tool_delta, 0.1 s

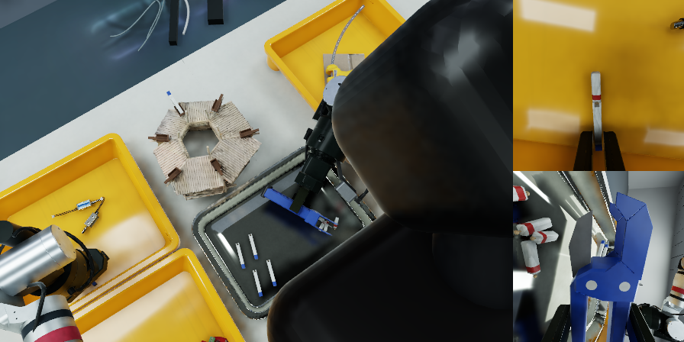R 84 837 219, -46 35 -82, -17 -94 -31, 45. L -350 874 74, 0 100 0, 70 0 72, 6. Camera 891, 0 94 34, 100 0 0

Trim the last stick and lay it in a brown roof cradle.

R500500500500500500498 L500500495500500500494
